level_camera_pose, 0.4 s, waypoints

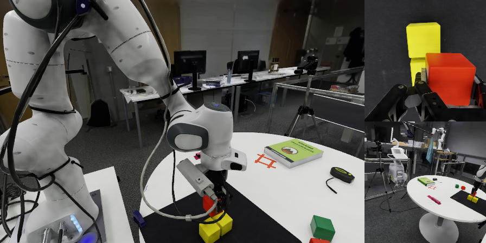R 91 484 443, -1 100 -2, -45 1 89, 50. Camera 584, -1 38 93, 100 3 0
R523621361499600498455501589050

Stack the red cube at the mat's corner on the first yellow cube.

R520622352500600500448500586010
